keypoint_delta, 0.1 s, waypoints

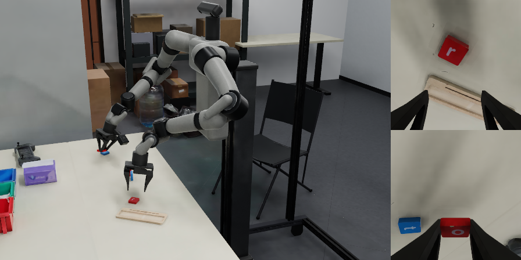R -414 770 1860, -33 94 -1, -53 -20 -82, 30. L -215 761 1463, -13 97 -18, 98 16 12, 57. Base. Camera 830, 0 34 94, 100 0 0

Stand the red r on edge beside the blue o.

R507501503487495457516504510 L496501516507496479496500499 B500500500
